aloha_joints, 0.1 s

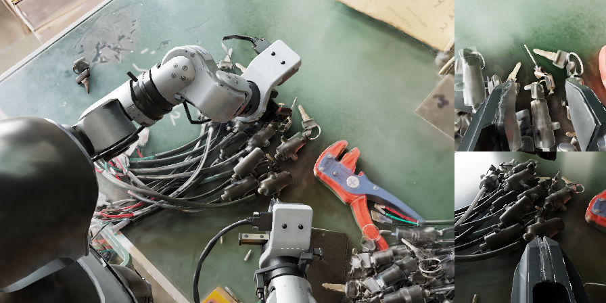R joints -12 -48 8 -38 56 40 6, 281 -70 68, 65 67 -36, 69 -72 -9, 0. L joints -71 19 -15 20 -94 70 75, 406 40 75, 65 -10 -76, -11 -99 3, 41. Camera 49 -199 758, 32 31 -90, 70 -72 0
[-1.240, 0.330, -0.257, 0.353, -1.635, 1.224, 1.315, 0.51, -0.202, -0.830, 0.135, -0.657, 0.970, 0.692, 0.105, 0.00]

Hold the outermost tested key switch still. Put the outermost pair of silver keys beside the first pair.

[-1.287, 0.262, -0.320, 0.437, -1.555, 1.175, 1.330, 0.53, -0.202, -0.830, 0.135, -0.657, 0.969, 0.692, 0.105, 0.00]
